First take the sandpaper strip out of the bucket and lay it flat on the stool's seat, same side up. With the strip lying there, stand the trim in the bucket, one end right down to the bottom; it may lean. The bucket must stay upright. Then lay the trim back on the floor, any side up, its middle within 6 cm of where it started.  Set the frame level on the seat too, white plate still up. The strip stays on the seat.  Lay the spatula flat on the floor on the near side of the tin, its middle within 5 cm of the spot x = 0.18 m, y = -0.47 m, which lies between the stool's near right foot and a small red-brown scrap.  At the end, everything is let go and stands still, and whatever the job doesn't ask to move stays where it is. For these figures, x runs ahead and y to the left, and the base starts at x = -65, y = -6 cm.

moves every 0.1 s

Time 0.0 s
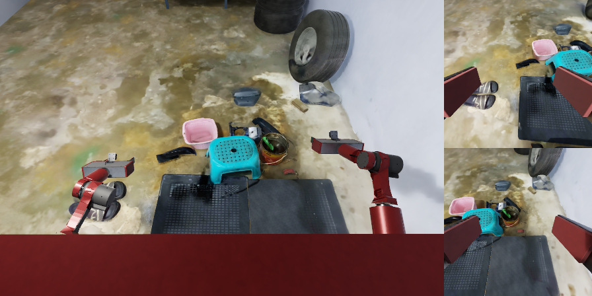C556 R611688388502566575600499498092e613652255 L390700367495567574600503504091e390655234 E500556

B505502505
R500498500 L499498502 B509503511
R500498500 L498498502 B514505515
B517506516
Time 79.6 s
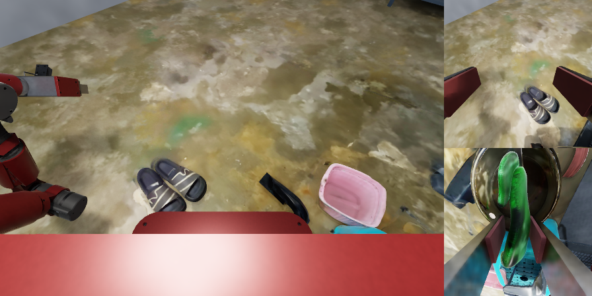C556 R713691221506598516440517422029e648598163 L392599370496568574600503503092e386626301 E500556

R451520435489485497490e462475466
R423521406485479498490e444457454
R435510424489484499490e454461466
R471502467495494500490e480482486
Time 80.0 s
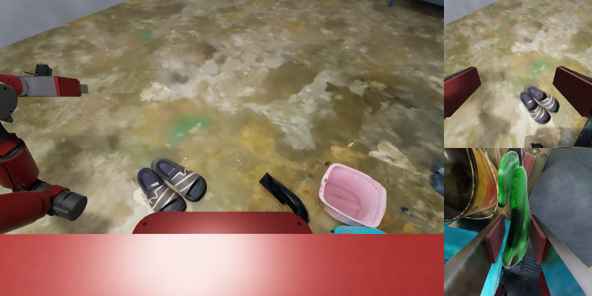C556 R688698190506600501462504408029e630584148 L392599370496568574600503503092e386626301 E500556

R496500494
hold
hold
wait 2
R501514499499500498490e501508503
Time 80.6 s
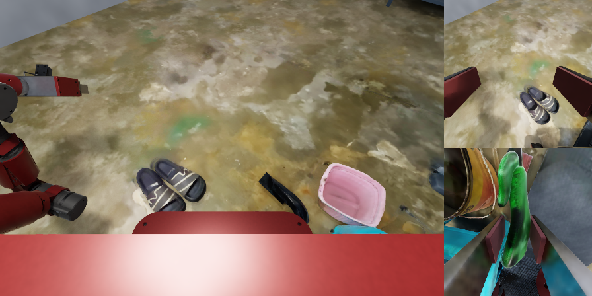C556 R687699189507600500463503407029e629586149 L392599370496568574600503503092e386626301 E500556

R505547497497499495490e504527511
R507577499495495491490e508546521
R507586507494491489490e510552528
R507574514495488490490e511547529
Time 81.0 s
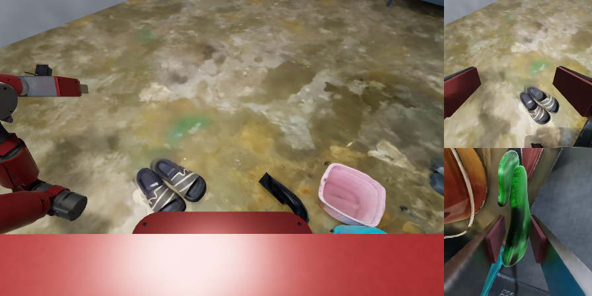C556 R690730190521598494472500404029e632601156 L392599370496568574600503503092e386626301 E500556

R505545514498490493490e507530521
R502517506499496497490e503511508
R501503501
R500500500
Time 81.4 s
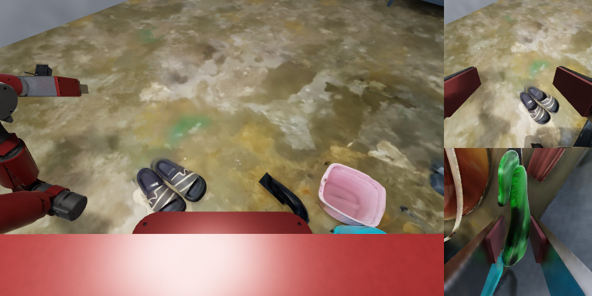C556 R690738192526596494478500402029e634608161 L392599370496568574600503503092e386626301 E500556

hold
hold
R500507500
R500513500501499500490
R501514501
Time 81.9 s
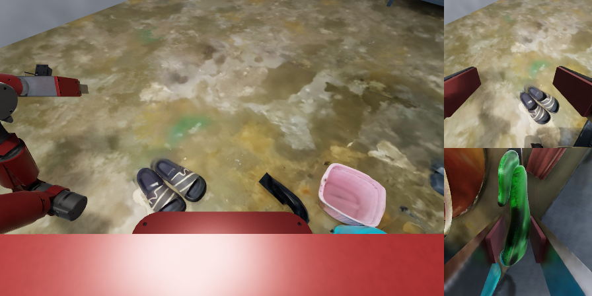C556 R691741192526596494478500402029e634609162 L392599370496568574600503503092e386626301 E500556

R501509501
R500506501
R500506500
R500504500500500500527
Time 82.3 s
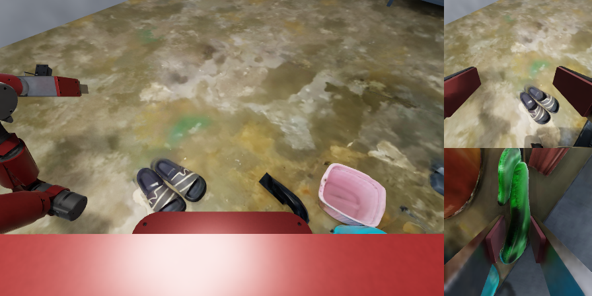C556 R691743192526596495479500402029e634611164 L392599370496568574600503503092e386626301 E500556

R500501500500500500527
R500500500500500500515
hold
hold
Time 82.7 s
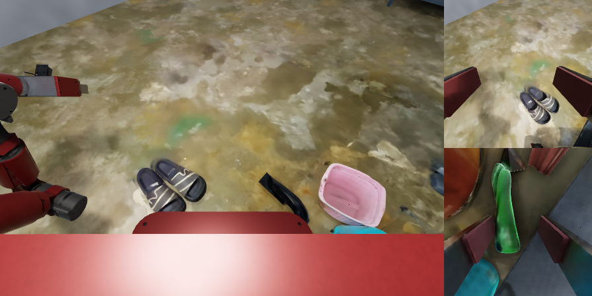C556 R691744192526596495479500402055e634611164 L392599370496568574600503503092e386626301 E500556

hold
R499494501
R498489501
R497487499
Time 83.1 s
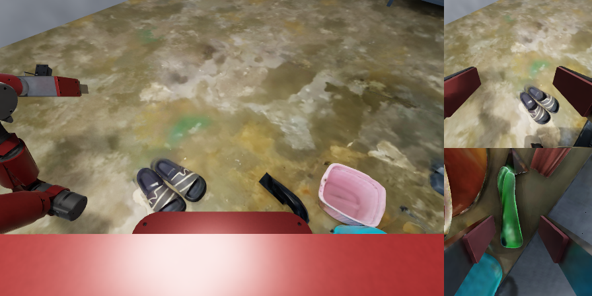C556 R690741193526596495479501402055e634609162 L392599370496568574600503503092e386626301 E500556

R497487499
R497487500
R497487500
R498489499
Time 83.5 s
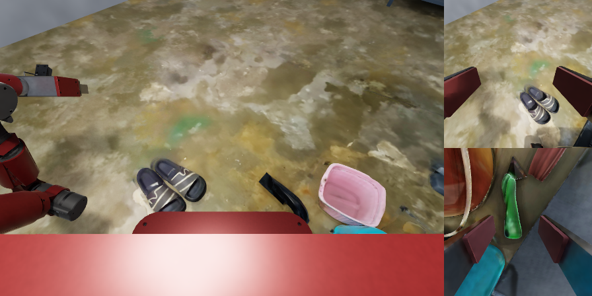C556 R689735193526596495479501402055e633605159 L392599370496568574600503503092e386626301 E500556

R498489499
R498488500
R498487500
R497486500
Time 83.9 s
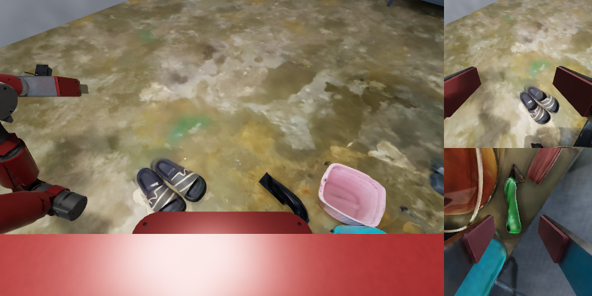C556 R688729193526596495479501402055e633602157 L392599370496568574600503503092e386626301 E500556

R497487500
R498487500
R498489500
R499495499
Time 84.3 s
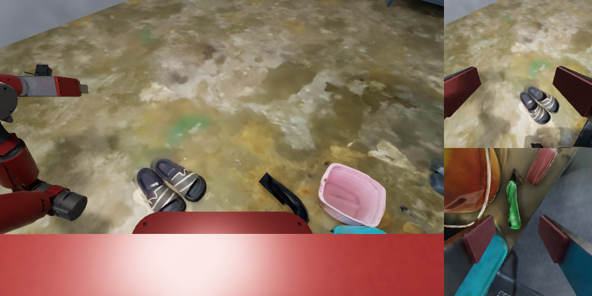C556 R687725194526596495479501402055e632598155 L392599370496568574600503503092e386626301 E500556

hold
hold
hold
hold
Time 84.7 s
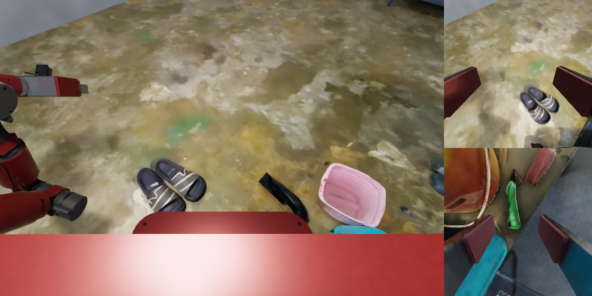C556 R687724193526596495479501402055e632598155 L392599370496568574600503503092e386626301 E500556

hold
hold
hold
hold
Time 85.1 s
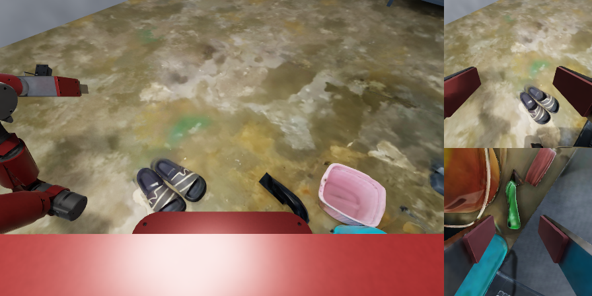C556 R687724193526596495479501402055e632598155 L392599370496568574600503503092e386626301 E500556

hold
hold
hold
hold
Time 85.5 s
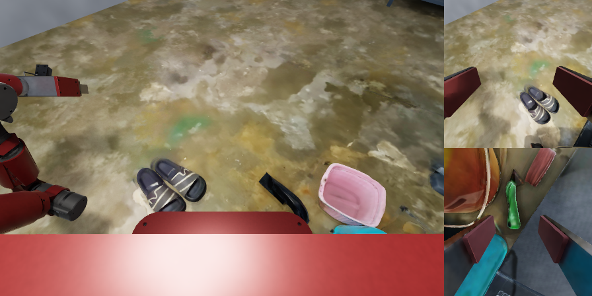C556 R687724193526596495479501402055e632598155 L392599370496568574600503503092e386626301 E500556

done
